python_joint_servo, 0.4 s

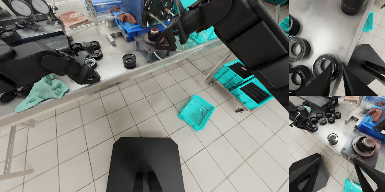R joints -63 34 53 -107 -74 3 67, 567 -37 151, 32 67 -67, 91 -42 0, 85. L joints 63 -68 -78 123 76 17 -58, 487 243 25, 35 -27 -89, -61 -79 0, 24. Torso joints 100. Base. Camera 219 27 343, 49 -1 -87, 1 -100 2
right.servo_j([-1.095, 0.602, 0.931, -1.864, -1.296, 0.058, 1.167])
right.gripper.move(0.085)
left.servo_j([1.098, -1.188, -1.361, 2.153, 1.326, 0.298, -1.006])
left.gripper.move(0.024)
torso.move(0.100)
base.move(0.000, 0.000, 0.000)

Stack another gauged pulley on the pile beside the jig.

right.gripper.move(0.086)
left.servo_j([1.095, -1.188, -1.365, 2.134, 1.328, 0.303, -1.010])
left.gripper.move(0.005)
